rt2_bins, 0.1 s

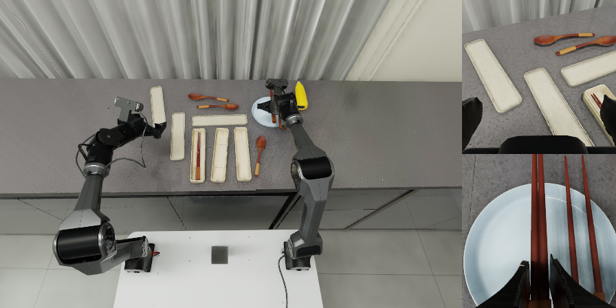R 528 -219 72, 60 -2 -80, -3 -100 0, 12. L 385 232 169, 78 -31 -54, -37 -93 1, 97. Camera -134 -23 826, 51 -2 -86, -1 -100 2

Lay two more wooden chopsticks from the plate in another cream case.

0 121 141 130 130 130 128 255 128 128 128 128 128 128 0
